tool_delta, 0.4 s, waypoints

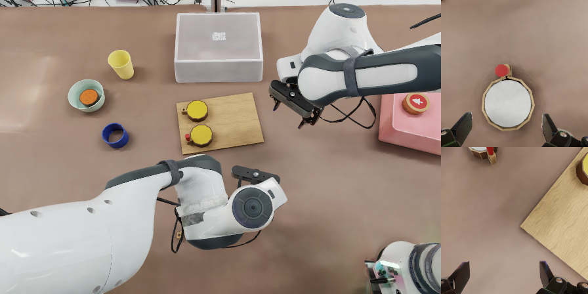R 197 743 393, -13 98 -16, -77 0 64, 84. L 71 822 137, 4 98 18, 96 1 -27, 84. Camera 867, 0 93 37, 100 0 0

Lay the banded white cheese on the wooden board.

R500500500500500500501 L502498529500501499501
